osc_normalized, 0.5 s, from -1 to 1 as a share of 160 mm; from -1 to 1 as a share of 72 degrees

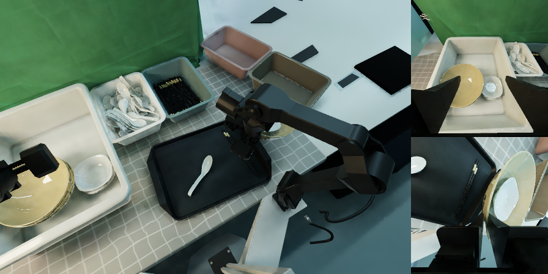R 210 -289 159, 18 -33 -93, 42 -82 38, 3. L 347 306 304, 76 -1 -65, 1 -100 2, 86. Camera -27 27 745, 44 -25 -86, -49 -87 0

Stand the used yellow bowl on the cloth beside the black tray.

[-0.016, -0.409, -0.084, -0.053, 0.021, -0.546, 1.00, 0.000, 0.000, 0.000, 0.000, 0.000, 0.000, -1.00]
